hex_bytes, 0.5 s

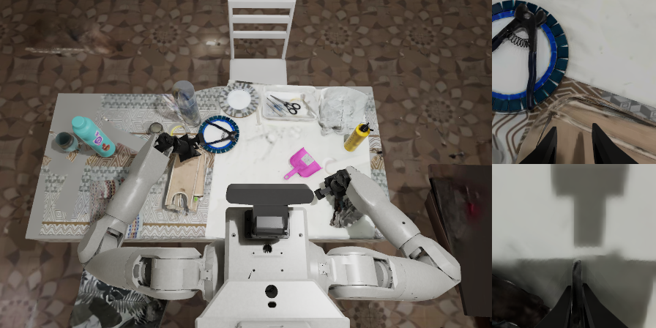R 396 1396 369, -6 100 -6, -44 3 90, 9. L -198 1286 520, 52 84 17, 27 2 -96, 30. Camera 1409, 1 94 34, 100 -1 0

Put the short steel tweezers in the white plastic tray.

8378016B67FB800802FFF800800800800800800A86
